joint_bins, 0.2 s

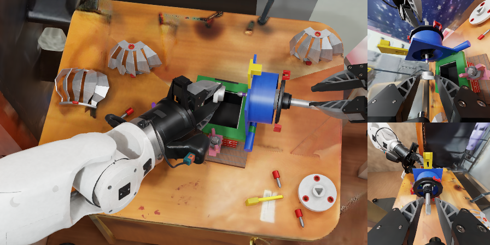R joints -25 -28 -7 -73 56 -16 50, 438 -207 193, 19 82 -54, 97 -23 0, 27. L joints 46 -51 -2 -91 17 11 6, 465 -38 162, 61 -68 -41, -48 9 -88, 32. Camera 95 19 924, 39 -1 -92, -2 -100 0

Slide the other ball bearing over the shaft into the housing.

128 128 128 128 128 128 128 86 132 125 126 133 123 123 133 69
